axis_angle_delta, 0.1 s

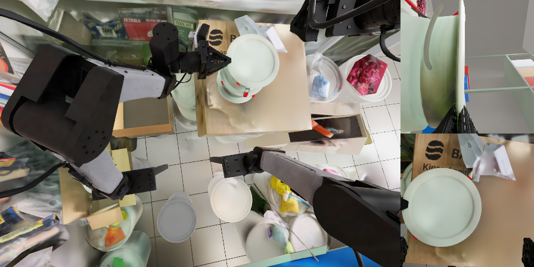R 267 -281 342, 54 -4 -84, -1 -100 4, 94. L 319 -157 171, -4 -100 -3, -10 -3 99, 3. Camera 57 -4 568, 14 -10 -98, -15 -99 8

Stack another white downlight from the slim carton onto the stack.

right position: 0.0 0.0 0.0; rotation: 0.27 -0.96 -0.05 0.1
left position: 0.0 0.0 -0.5; rotation: 0.73 0.68 -0.04 1.0; gripper: 0.0
